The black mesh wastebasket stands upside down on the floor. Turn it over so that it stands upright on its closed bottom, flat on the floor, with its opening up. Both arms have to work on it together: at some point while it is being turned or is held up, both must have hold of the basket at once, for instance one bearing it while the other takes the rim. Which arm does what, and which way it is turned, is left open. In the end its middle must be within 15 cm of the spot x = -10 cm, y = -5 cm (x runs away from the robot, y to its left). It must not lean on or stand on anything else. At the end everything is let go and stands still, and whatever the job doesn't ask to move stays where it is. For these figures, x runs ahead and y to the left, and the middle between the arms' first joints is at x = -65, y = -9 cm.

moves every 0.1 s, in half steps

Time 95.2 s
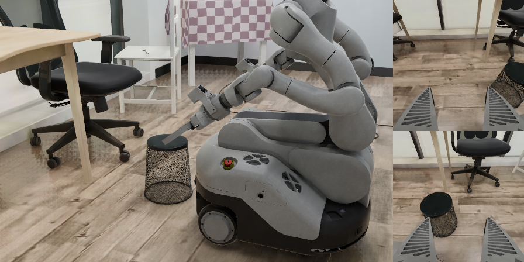C520 R530644757427563526536503593119e659594689 L481642637427562529538502592119e616593579

R491500506493502498460 L490502502505498490500
R482502514485506500460 L479502506507494480500
R461500526475512501460 L460500518518488480500
R467498520483508500460 L466494518514490486500
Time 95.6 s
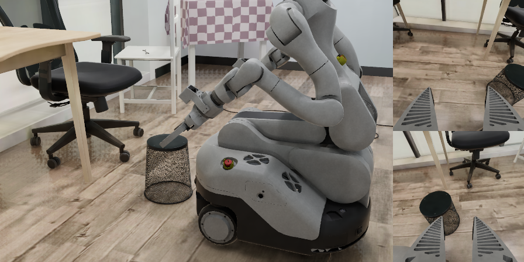C520 R529646760430567523540511591066e649602691 L478644637433568530534492594119e606603585

R475490508495502504460 L483494511504496488500e399492402
R474500515486506501460 L478504515505492470500e325496378
R462516528474514504474 L464514512508482454500e218338226
R467506526481510497494e471542628 L470508499507484457500e230324237
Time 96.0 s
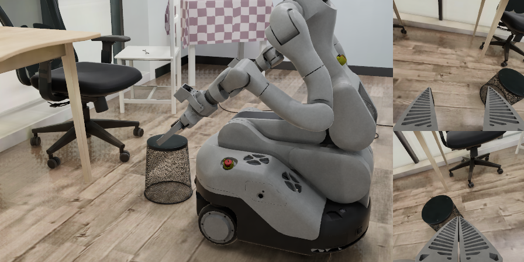C520 R522647763428567519545524586000e636610698 L473643647435567536535485592119e594603576

R469508530480510493500e472536647 L463522487510470438500e173250244
R464520544472516489500e451534648 L462550481513456418500e133202288
R454532563461522489500e414534635 L459582471512442399500e120196353
R444538576456528492500e402526622 L453614456505428386500e128210423
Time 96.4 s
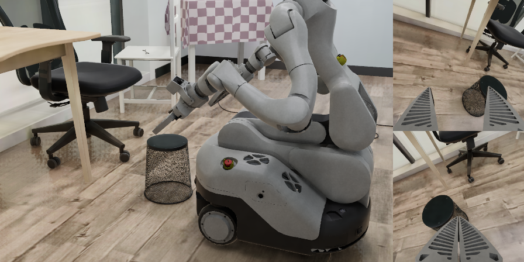C520 R516651766432572513551534579000e631614714 L471638665444566551538466586119e566589556

R438542583452532493500e407518612 L438636434495418379500e154242484
R437546581455532494500e421508594 L417650410484410384500e196282532
R442546572464528495500e440500571 L392644394477406397500e247324561
R446546549471524498500 L370620399476406417500e302372576
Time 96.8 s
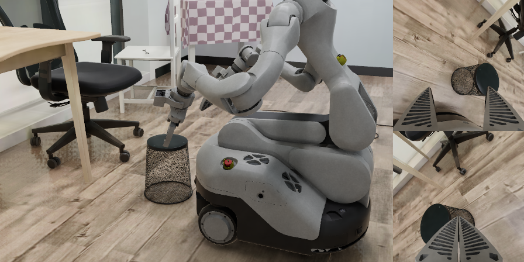C520 R506662779436577505566551555000e617616730 L473656674474585545499453588119e529571559

R452548541473522498500 L368592432482414434500e344420585
R452552532473522498500e468494538 L381572481490422448500e378464593
R452550530473522498500e474492543 L397554528498436462500e405500598
R459554538475524497500 L419532568506454478500
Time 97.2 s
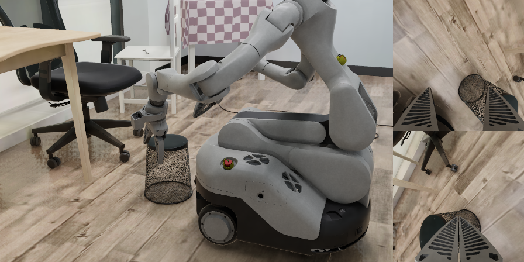C520 R499672784439579500574557536000e610615736 L459673671488594531450467580119e509566573

R456554530474522500500 L459538581510466481500
R453560518474522500500 L487558581508468477500
R456564515474522500500e453490518 L493566580508468477500e474536588
R456566509474522500500e458490519 L497568579509468479500e483534586
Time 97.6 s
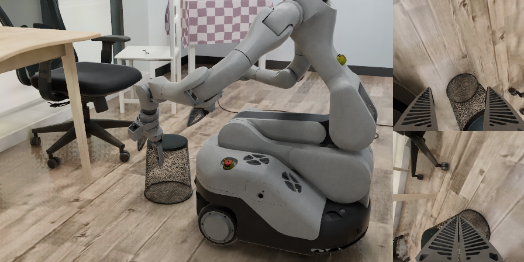C520 R490687789439579494579561510000e599613739 L454686687495593535426473561119e503576591

R463566510476522499500 L488564573508468482500
R461568498477522501500 L502572575508468482500
R461574489476522499500 L507576577509468484500
R469566480478518500500 L510566565510474487500
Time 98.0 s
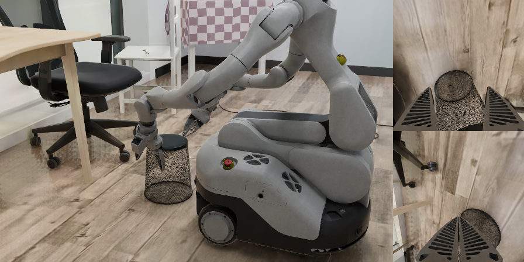C520 R484702788438578490579560487000e590611741 L453700701497592540411479542119e503583608

R472554479481514501500 L516560552508478488500e527542563
R481544479487510501500 L515546537505484491500e527538547
R487532484491508499500 L532544532505490491500
R492516490496504500500 L518524519503496497500
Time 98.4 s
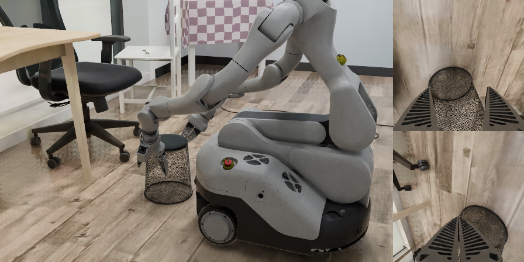C520 R481710784437577488577559476000e584609741 L455709707497590543406482531119e507588616

R494504496 L507508508
R496500500 L502500506
hold
hold
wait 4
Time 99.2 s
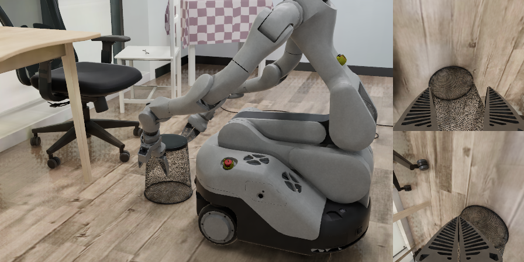C520 R480710784437577488577559476000e584609741 L456710708497590543406483531119e507589618

R498506490 L504506509
R495512483 L509512518
R494520468 L514516535
R496526458 L516520545
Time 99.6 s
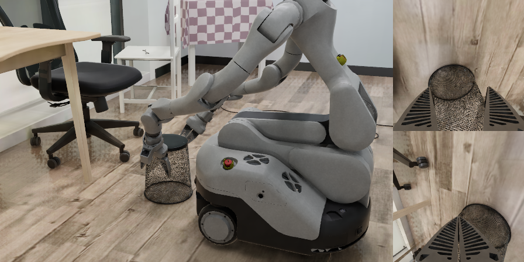C520 R478712780437577488577559476000e583609739 L458713712497590543406483530119e508589622

R497526454 L516516547e511502554
R496520457 L516510545e511500549
R496510463 L525506542
R498506467 L514500535
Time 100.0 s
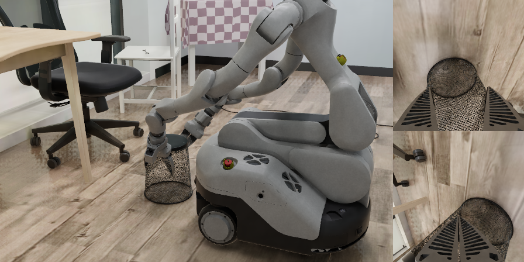C520 R476715773437576488576560476000e584611734 L461715720498590543406483530119e509588631

R502508473 L503496525
R505508481 L503498518
R508508488 L501498508500500500489
R508508488 L501496508502502499489
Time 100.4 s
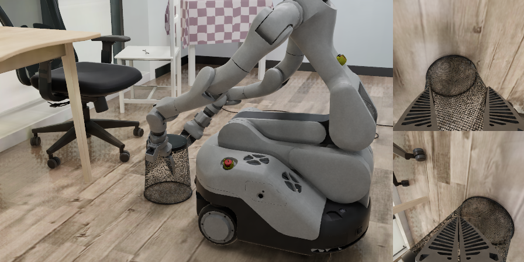C520 R475715772436576489576560475000e584611732 L461715722497590543406483530115e509587635

R508508488 L500496506502502499490
R507506486 L502496510
R507506486 L504496509
R507508486 L504494509e505508496
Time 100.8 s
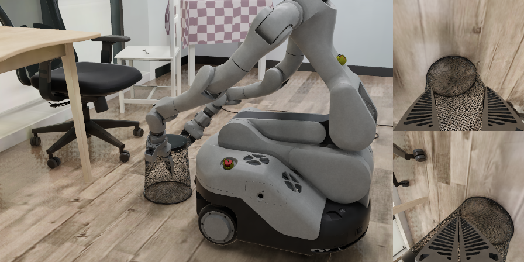C520 R475715772436576489576560475000e584611732 L460715722497590543406483531110e509586636

R507508486 L504496509503500501507e507508495
R507506486 L510498513
R507506486 L506496509
R507506484 L507496508
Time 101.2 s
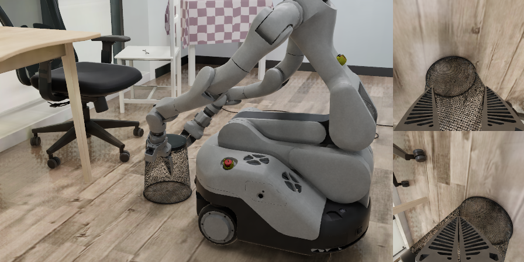C520 R475715772437577489576560475000e585612732 L460715722496590543406482530109e509587635

R505506485 L506496509
R505506485 L506496509
R505506485 L506496509
R505506485 L506496509
R505506485 L506496509
R505506485 L506496509
R505506485 L506496509
R505506485 L506496509
R505506485 L506496509
R505496485 L506484509502500499494
R504484483498496501500 L506474510502500499494
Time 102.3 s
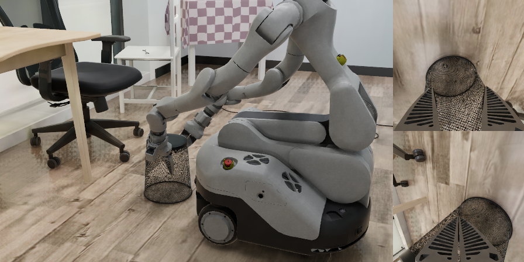C520 R476714772437577490577559476000e585612732 L461714722497590543406482530108e510588632

R500468483496494506500 L506460509503498501495
R495454481495492509500 L502450506503496503505
R494450479495490509500 L503448501506496504500
R494450474495490510500 L504448499509496505500
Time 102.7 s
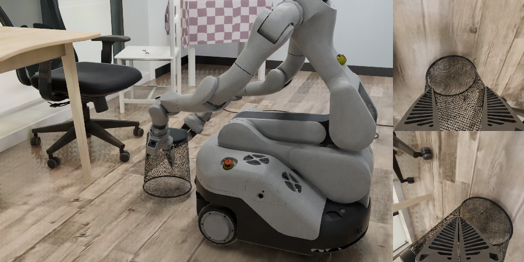C520 R475707772435575487576562478000e587612732 L462707722494590544406480528108e511592623

R494450474497490510500 L506448498509496507500
R493450472497490510500 L505448496510496509500
R493452472495490510500 L504450494511496511500
R495454470495490510500 L504452494511498513500
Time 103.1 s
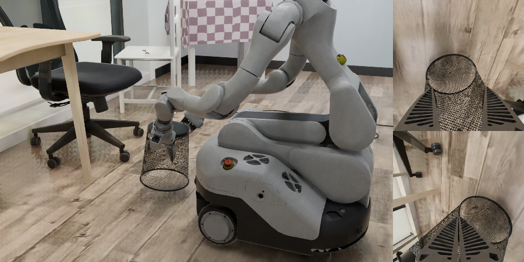C520 R474697770431571484572567482000e590613732 L462697720486586549407472523108e517598610

R495456470495490510500 L504454494511498513500
R494456468495490510500 L503454492511498513500e519508450
R495460470495490510500 L504456494510500513500e517504450
R495464470495490510500 L502458493510500515500
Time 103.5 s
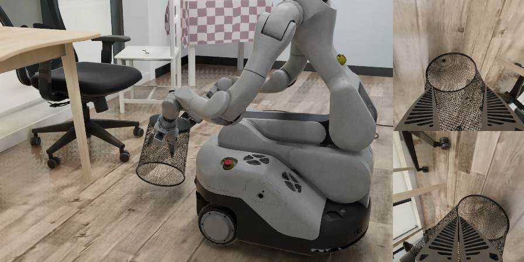C520 R473689768428566480569570484000e591613732 L463689717478581554410462520108e521600600

R495464470497490510500 L504460494512500515500
R492462469497492510500 L503460492512502515500
R494464468495492510500 L502458493513504516500
R494464468495492510500 L503458492514504518500
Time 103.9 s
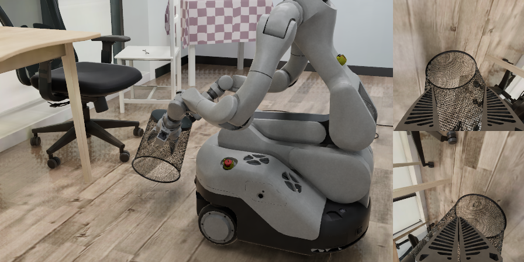C520 R471683765425562477566574486000e592614732 L463683714470575560414452516108e527601591

R494466468497492510500 L504460494512504519500
R494466468497492510500 L506460493512506519500
R494466468495492509500 L505460491513508521500
R493468466495492509500e515502505 L505462491513508521500
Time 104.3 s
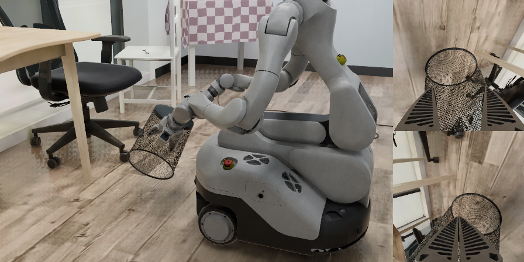C520 R470678762423558474563577487000e593614732 L463677711462565565421440514107e533600582

R493468466495492510500e517502506 L508462493513508523500
R493468466497492510500 L507460491513510523500
R494468464497492510500 L508462488513512523500
R493468460495492510500 L505464485512512525500
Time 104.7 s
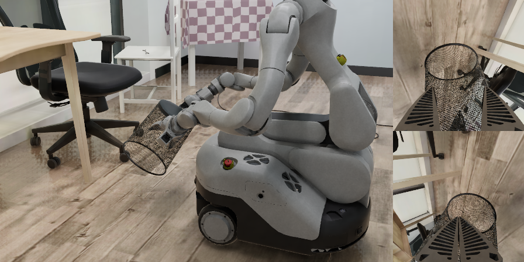C520 R469673760421554471559580488000e595614733 L463671708457553573432428512107e537598574

R491468456495492510500 L504464483512514530500e523486465
R491466454495492510500 L503462481511518532500e519484467
R492466452495492510500 L507464480511520534500
R494466451495492510500 L508466477512522536500
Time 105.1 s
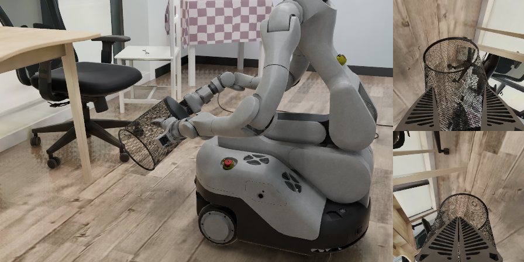C520 R467668755419549469555583489000e596615732 L463664704455536582452413511106e539594568

R493466449495492510500 L506468476509524539500
R493468449495492510500 L505470474507526540500
R492470452494492511500e509502496 L504472477505530539500
R492472452494492511500e509502496 L500472478503530540500
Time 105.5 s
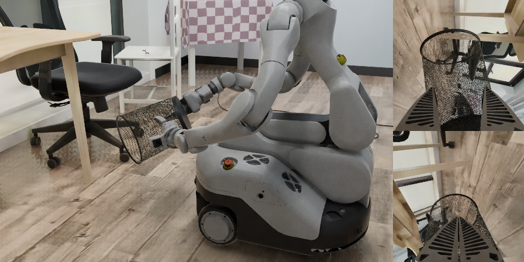C520 R465663750417545466551585489000e597615730 L463658698463519591479403512105e535589567

R493476455495492509500 L501476480500530543500
R495478455497494508500 L498478479498530544500
R495478455497494508500 L492480480495530543500
R498484456496494506500 L490482480493530542500
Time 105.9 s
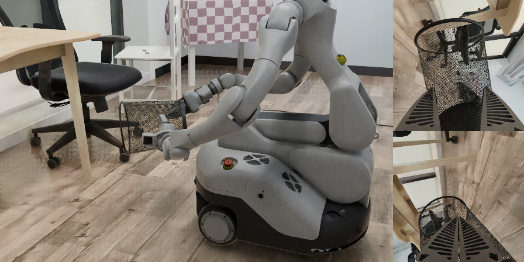C520 R464661745416541464548587488000e597615729 L465655694479512597511402514105e527586569

R496486458496494506500 L489486483493530543500
R496488458498494505500 L487486484492530546500
R500492461498496505500 L484486487490526547500
R502496463497496503500 L480482488490522547500e478488511
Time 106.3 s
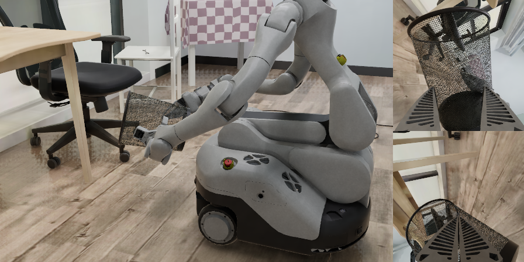C520 R463660741416539463546588487000e598616727 L466655690496515599543411515105e519582573

R504500462 L483488490491522549500
R503502464 L486494493493520548500
R503506469500496500500 L487498494491520549500
R503506469 L490498495489522547500
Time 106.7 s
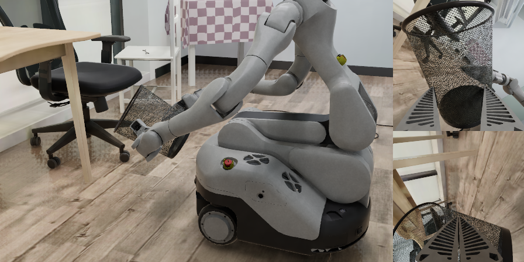C520 R464662738416540463547588488000e598616725 L465657687506523597570430513105e516580574

R505510470500496500500 L490500495486522546500
R506514472499496498500 L489502500486522546500
R508518476500496496500 L491508504484522547500
R506522478500496496500 L491510506482520548500
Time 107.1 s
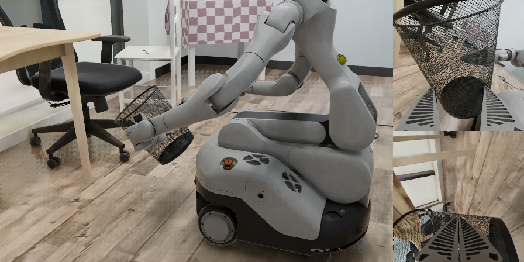C520 R464665737417542463549587489000e599616724 L465662685512539591589455508105e514576574

R509528479502498493500 L492512507482518548500
R508530482502498493500 L493516509483518545500
R509532484502498493500 L495520510483516543500
R510536487501498491500 L497520514483514543500
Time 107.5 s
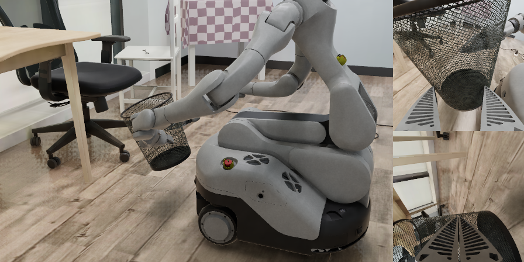C520 R466672737419547464553584490000e599616723 L465669685508554584598481503104e514573572

R508532488499498492500 L498518516485512538500
R506530489500498494500 L498518516489510532500
R502520488500498496500 L500512515492506524500
R499510487501498497500 L500508515497504519500
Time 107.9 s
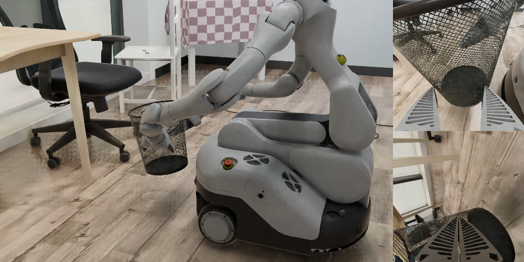C520 R468680738422553466559580490000e599616723 L464676686500564577600503498104e515572570

R499500486 L499498513500504511500
R498494484 L498490512502504506500
R497492486 L499486513502502506500
R497492486 L499486513
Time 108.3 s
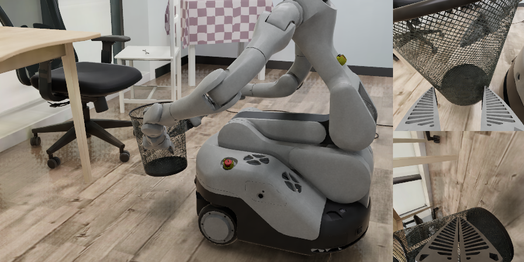C520 R468680738423554466559580491000e599616723 L464677686498565576600506497104e515572570

R496492484 L499486513
R496492484 L498486512
R498492484 L498486512
R498492484 L498486512
R496492484 L498486512
R496492484 L498486512
R498492484 L498486512
R496492484 L498486512
R496492484 L498486512
R499504487499498498500 L499500513500504511500
R502516488499498496500 L500514515494506517500
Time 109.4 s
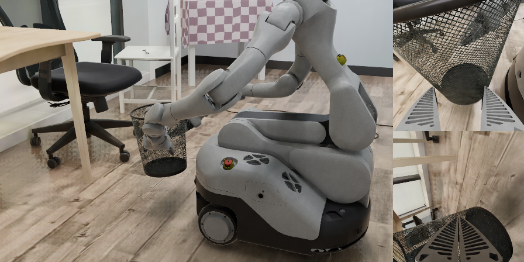C520 R469682738423555466560579491000e598616723 L464679686497567574600509496104e515573571

R505540496500500489500 L502538521488506524500
R506558500500502485500 L501556525483506528500
R508574503501504480500 L501572530482506520500
R508584503500506478500 L499580530481504512500
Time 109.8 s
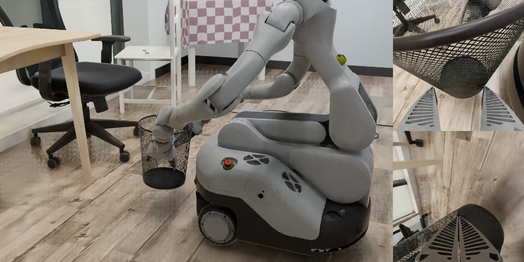C520 R472697740431565469570570490000e595615724 L466695687489576564597521491104e514579576

R503586503500508478500 L492582533485504506500
R501588502500510478500 L489584532488506503500
R496584501500508483500 L488582529494506500500
R495582504500508485500 L486576529498506501500e499544580
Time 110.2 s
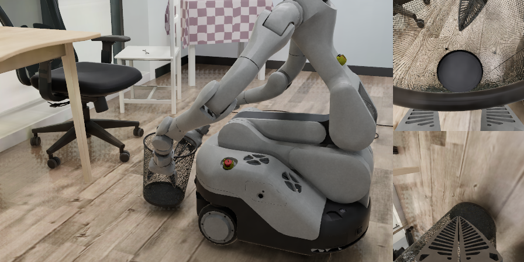C520 R474717740440576474580558485000e587613724 L466716688491583555597519486104e512587590

R495560504500506489500 L488556529501506502500e503536568
R494542502501504491500 L492538524503504503500
R493526498 L493522520503504503500
R490514497 L493510520503504503500
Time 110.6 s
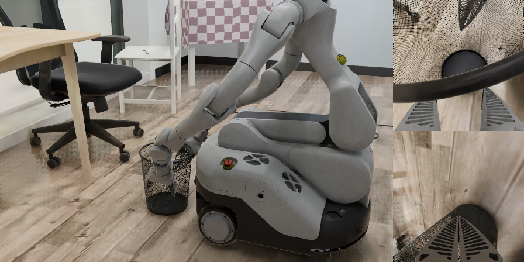C520 R475727741444580476583553484000e581611726 L465725689492584554597519485104e512592600

R492502501 L493498516503504503500
R494496502 L495492510503502503500
R495494509 L494492500
R496494517 L492492490
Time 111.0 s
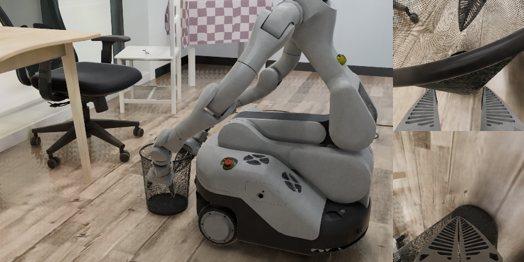C520 R475728742444579476583553484000e579610728 L465726690493583555597519484104e512592601

R495494515 L491492493
R495494509 L490494497
R495494504 L491492504
R494494502 L491492504
R494494502 L490494502
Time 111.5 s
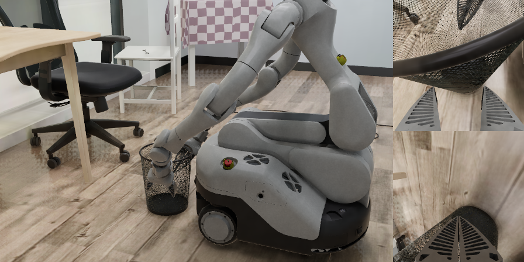C520 R475728743444579476583554484000e578610729 L465725689493583556597519484104e512592600

R494494502 L490494502
R496496501 L494496500
R497498503 L496498500
hold
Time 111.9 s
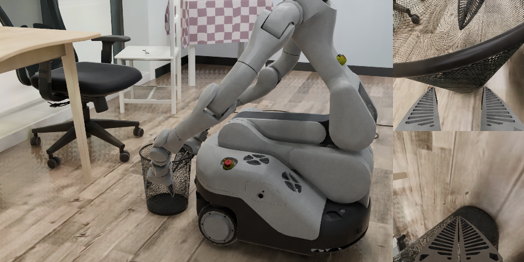C520 R475727743444579476583554484000e578610729 L464725689492583556597520484104e512592600

hold
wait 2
R505496519 L496496480
R509492539 L491492461
R512466562500502500540 L489468440500500500516
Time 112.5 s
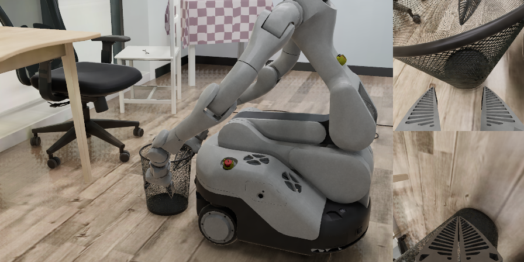C520 R475725748443579475582554484006e579609731 L463723684492582557596521483107e512590595

R513442572500502500540 L489444433500500500516
R516428558502500499540 L489428433497500499510
R519422542501500497540 L492420443
R514434525501500497540 L495432459
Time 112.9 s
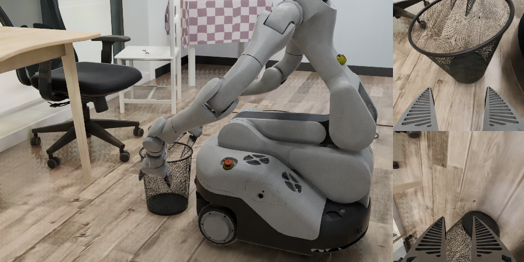C520 R476709760443579476582554483068e584611733 L460707675492582557596521483118e513582580

R511452513500500500540 L498450468
R510478505500500500540 L502476482
R512500502499500498530 L502496488e509500490
R510506498499500498515 L504504494e507506497
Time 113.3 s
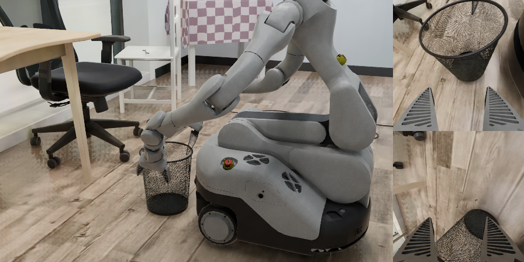C520 R477704761443578476582555484117e586612732 L459701672492582557596521483118e514578576

R508506499499500498505 L509508496
R506506500 L506506498
R507506502 L504504499
R504504500
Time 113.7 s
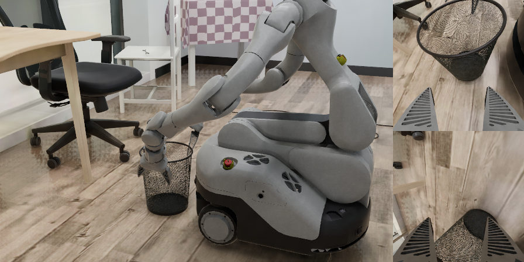C520 R477704761443579476582554483119e586612732 L460702672492582556596521483118e514579576

hold
hold
hold
hold
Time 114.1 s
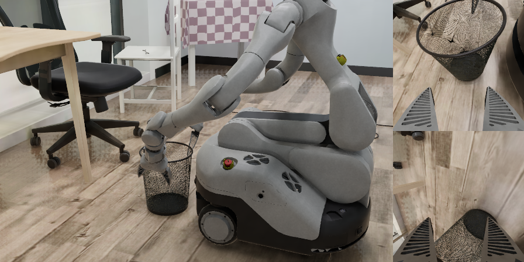C520 R477704761443579476582554483119e586612732 L460702672492582556596520483118e514579576

hold
hold
hold
hold
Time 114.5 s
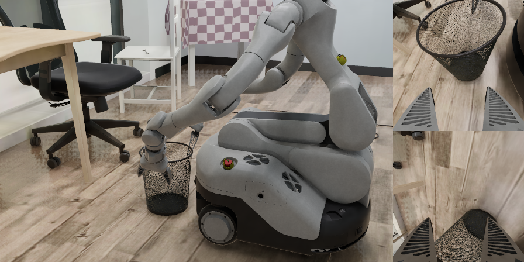C520 R477704761443579476582554483119e586612732 L460702672492582556596520483118e514579576

hold
hold
hold
hold
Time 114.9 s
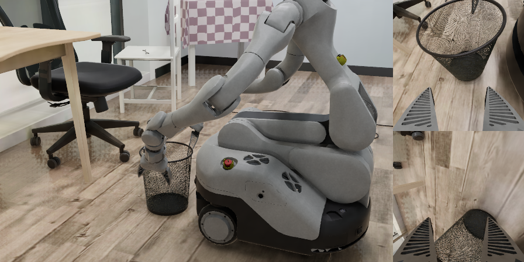C520 R477704761443579476582554483119e586612732 L460702672492582556596520483118e514579576

done
